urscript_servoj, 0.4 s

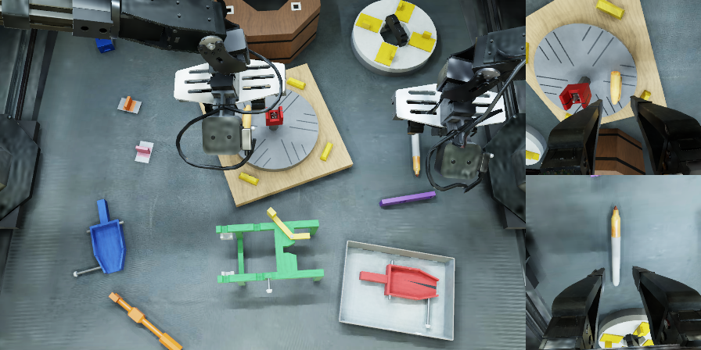R joints -16 -17 54 0 50 -102, 61 -264 50, 1 1 -100, 6 100 1, 31. L joints 10 18 5 -1 60 99, 83 27 86, 1 -11 -99, 0 99 -11, 32. Camera -247 -8 722, 33 1 -94, 0 -100 0
servoj([-0.2829, -0.2897, 0.9504, 0.0061, 0.8797, -1.7766]) # right
rq_move(128) # right
servoj([0.1755, 0.3114, 0.0917, -0.0118, 1.0498, 1.7348]) # left
rq_move(126) # left

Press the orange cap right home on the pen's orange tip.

servoj([-0.2568, -0.1604, 1.0074, 0.0236, 0.7291, -1.7732]) # right
rq_move(126) # right
servoj([0.1797, 0.3938, 0.1181, -0.0387, 0.9760, 1.7648]) # left
